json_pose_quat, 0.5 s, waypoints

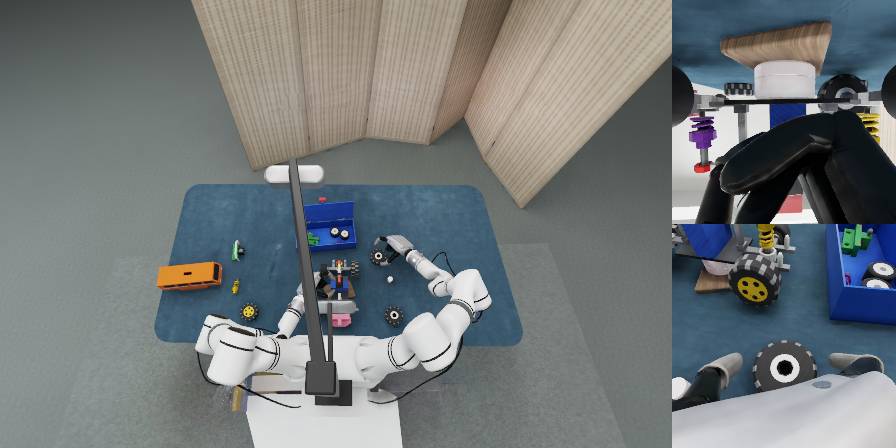R 429 -194 48, -14 75 -64, 98 19 0, 82, tips -5 75 143, -13 146 153, -14 79 81, -30 80 71, -46 83 61. L 283 3 79, 2 -95 -31, 100 2 0, 30, tips -1 91 122, 20 121 148, 18 80 81, 34 81 71, 54 79 71. Camera -100 -13 1288, 48 0 -88, -2 -100 -1
{"right": {"position": [0.429, -0.194, 0.048], "rotation": [0.325, -0.577, -0.699, -0.270], "gripper": 0.082, "thumb": [-0.005, 0.075, 0.143], "index": [-0.013, 0.146, 0.153], "middle": [-0.014, 0.079, 0.081], "ring": [-0.030, 0.080, 0.071], "little": [-0.046, 0.083, 0.061]}, "left": {"position": [0.283, 0.003, 0.079], "rotation": [0.421, 0.567, 0.575, -0.413], "gripper": 0.030, "thumb": [-0.001, 0.091, 0.122], "index": [0.020, 0.121, 0.148], "middle": [0.018, 0.080, 0.081], "ring": [0.034, 0.081, 0.071], "little": [0.054, 0.079, 0.071]}}

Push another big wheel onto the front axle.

{"right": {"position": [0.428, -0.196, 0.022], "rotation": [0.324, -0.578, -0.698, -0.270], "gripper": 0.088, "thumb": [-0.004, 0.075, 0.142]}, "left": {"position": [0.284, 0.004, 0.078], "rotation": [0.418, 0.568, 0.578, -0.411], "gripper": 0.000, "thumb": [0.000, 0.091, 0.123]}}
